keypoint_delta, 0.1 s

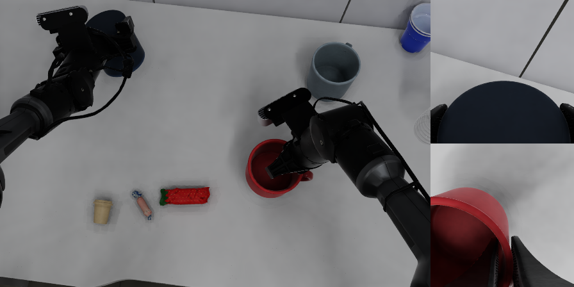R 137 774 243, -10 98 15, 86 1 51, 9. L -200 749 480, 11 51 85, 96 -26 3, 86. Camera 874, 0 95 33, 100 0 0

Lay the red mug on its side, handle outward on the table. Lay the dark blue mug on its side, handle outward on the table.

R500500500508500504492500495 L521495499484526477566511488
